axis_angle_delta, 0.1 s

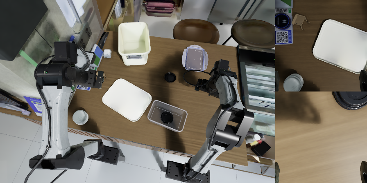R 434 -284 84, 20 -7 -98, -21 -98 3, 98. L 273 277 320, 49 1 -87, 1 -100 -1, 98. Camera -11 -10 873, 42 13 -90, 22 -98 -4

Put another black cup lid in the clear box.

right position: 2.2 -2.4 0.2; rotation: 0.42 -0.40 0.81 1.8
left position: 0.0 0.0 0.0
